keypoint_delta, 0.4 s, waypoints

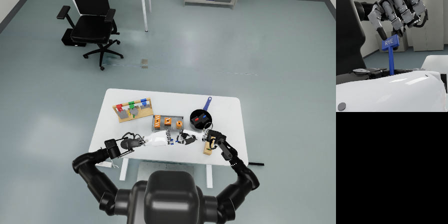R 75 954 258, -89 -5 -45, -45 22 87, 6, tips -54 123 195, -56 169 188, -63 128 153, -84 130 144, -104 131 134. L 42 914 246, 72 69 -10, 69 -72 -5, 29, tips 38 125 192, 44 182 195, 56 130 159, 76 134 150, 96 137 141. Camera 1147, 2 90 43, 100 -2 0

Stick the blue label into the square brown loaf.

R500500500496501505502498494t500500500 L499502500481521503521479500t499509497i502491501
